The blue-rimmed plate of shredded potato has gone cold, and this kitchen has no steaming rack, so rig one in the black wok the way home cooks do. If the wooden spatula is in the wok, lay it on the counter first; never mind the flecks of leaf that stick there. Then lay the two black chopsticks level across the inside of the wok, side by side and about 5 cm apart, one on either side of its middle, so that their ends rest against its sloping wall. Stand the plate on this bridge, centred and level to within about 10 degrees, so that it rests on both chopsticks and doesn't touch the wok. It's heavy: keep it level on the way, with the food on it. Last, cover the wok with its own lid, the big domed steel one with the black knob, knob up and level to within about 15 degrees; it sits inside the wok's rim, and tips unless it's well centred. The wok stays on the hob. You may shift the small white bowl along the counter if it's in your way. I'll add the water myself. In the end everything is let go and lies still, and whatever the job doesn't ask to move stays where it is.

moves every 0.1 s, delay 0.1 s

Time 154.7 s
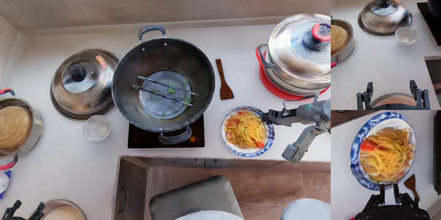C569 R564700303459590513413457523017e621612227 L376670241505557582600499495071e423656132

R527510475496495491500e498492489
R516506484498497495500e499494493
R506503493e499497498
R501501497
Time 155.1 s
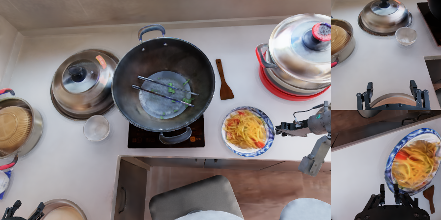C569 R572703296467594508408466521017e621609224 L376670241505557582600499495071e423656132

hold
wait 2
R499501500e500500502
R499503503500500502500e500502502
R498504506502501505500e501504501
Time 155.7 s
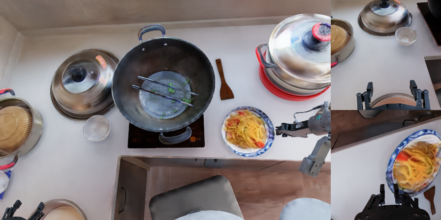C569 R571704297464593509409463520017e621609224 L376670241505557582600499495071e423656132

R499506508503501507500e501505500
R499507509503501509500e501506500
R500508509503502510500e501507501
R500508508504501511500e501507501
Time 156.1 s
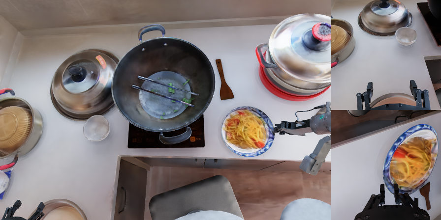C569 R571706300454588513414452520017e621611224 L376670241505557582600499495071e423656132

R500508505504501511500e501507501
R501509502503500511500e501508501
R501508499502499511500e501508502
R501507497501499510500e501508502
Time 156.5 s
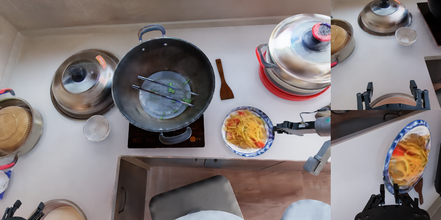C569 R570709300440578517424438517017e622614224 L376670241505557582600499495071e423656132

R501506495501499509500e501507501
R501505494501499508500e501506501
R501504494500499507500e501505501
R501503495500499505500e501504502
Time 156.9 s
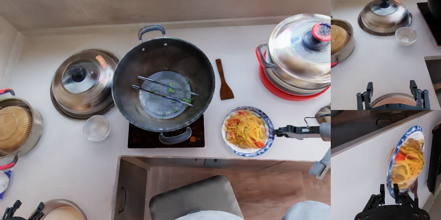C569 R571711298430570516432429515017e622616224 L376670241505557582600499495071e423656132

R501502497e500502501
Re500501501
hold
hold
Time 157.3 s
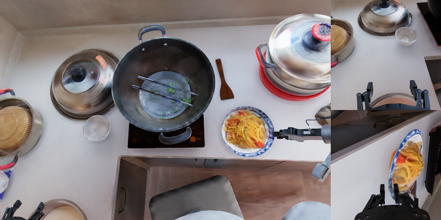C569 R571711297429569516433427514017e622616224 L376670241505557582600499495071e423656132

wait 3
R496502501
R494504501
R493504501
R494504501
R494504500
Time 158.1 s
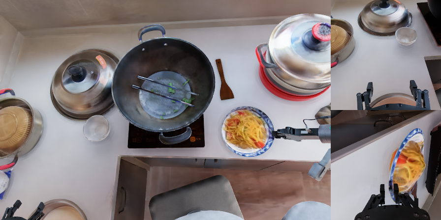C569 R569713298429569516433427514017e622617226 L376670241505557582600499495071e423656132

R494503500
R495503500e500496508
R497502500e500495507
R497503498
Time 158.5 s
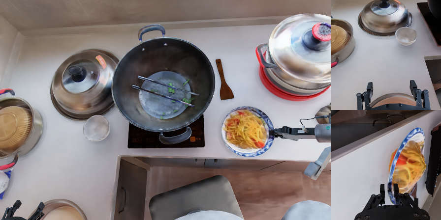C569 R568714298429569516433427514017e622616227 L376670241505557582600499495071e423656132

R496502499
R496502499
R497503499
R497503499
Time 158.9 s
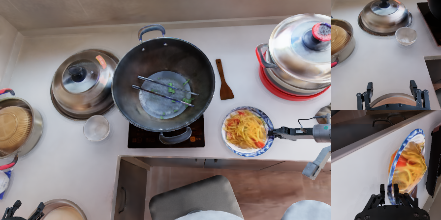C569 R566714298429569516433427514017e622616229 L376670241505557582600499495071e423656132

R497503499
R497502499
R497502498
R497503498
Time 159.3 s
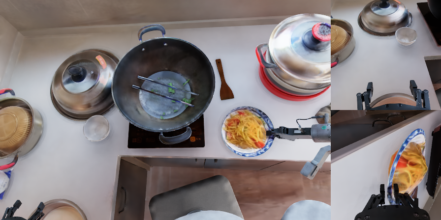C569 R566715299429569516433427514017e622616229 L376670241505557582600499495071e423656132

R497503499
R497503499
R497502499
R497503498
